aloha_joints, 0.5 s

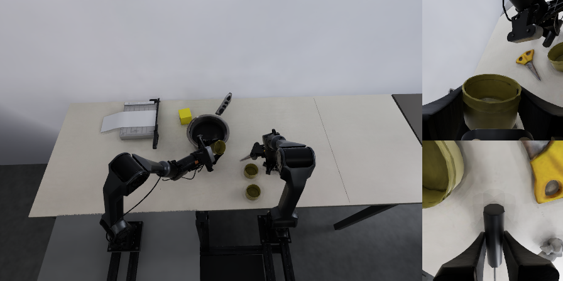R joints 2 106 -50 -14 44 -54, 275 -346 32, -10 -19 -98, 89 -45 -1, 22. L joints -45 113 -45 11 -50 42, 320 -86 153, 55 -80 -24, -66 -25 -70, 60. Camera -191 -31 1031, 53 -3 -85, -5 -100 0
[-0.782, 1.965, -0.791, 0.186, -0.875, 0.733, 0.61, 0.039, 1.848, -0.866, -0.237, 0.774, -0.948, 0.22]

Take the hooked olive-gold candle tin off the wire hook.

[-0.782, 1.965, -0.791, 0.186, -0.875, 0.733, 0.20, 0.027, 1.865, -0.864, -0.218, 0.769, -0.948, 0.00]
